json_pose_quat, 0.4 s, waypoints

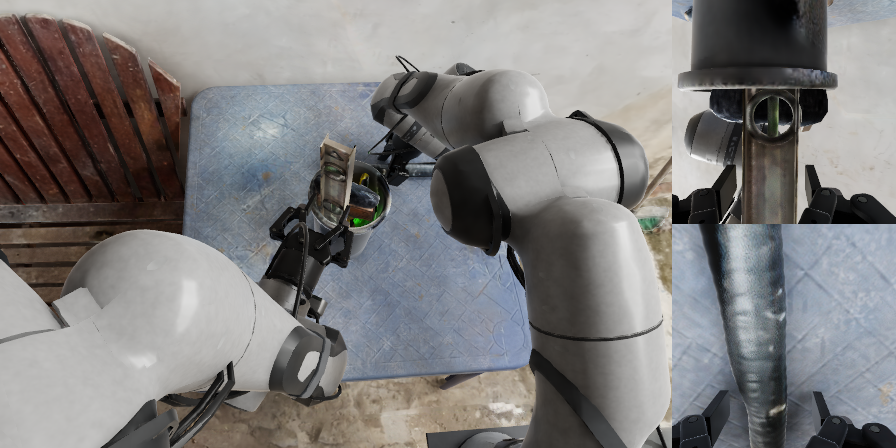R 666 -215 19, 0 34 -94, -100 9 3, 68. L 446 -61 277, 89 -45 -8, 45 89 0, 58. Camera 78 -11 1005, 42 -7 -91, -7 -100 5
{"right": {"position": [0.666, -0.215, 0.019], "rotation": [0.116, -0.664, 0.728, 0.125], "gripper": 0.068}, "left": {"position": [0.446, -0.061, 0.277], "rotation": [0.660, 0.173, 0.714, -0.157], "gripper": 0.058}}

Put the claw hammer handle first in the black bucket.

{"right": {"position": [0.671, -0.214, 0.019], "rotation": [0.127, -0.668, 0.723, 0.118], "gripper": 0.067}, "left": {"position": [0.421, -0.045, 0.287], "rotation": [0.665, 0.167, 0.710, -0.158], "gripper": 0.057}}
